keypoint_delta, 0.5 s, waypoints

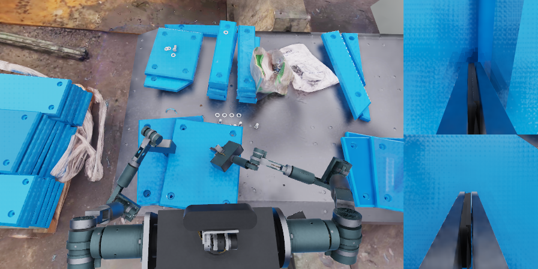R 64 1236 388, -58 66 48, 66 4 75, 0. L -185 1297 385, 20 98 -7, 97 -21 -14, 0. Camera 1396, 0 93 36, 100 -1 0

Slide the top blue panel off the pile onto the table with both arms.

R478497491502506493500504494 L500500500
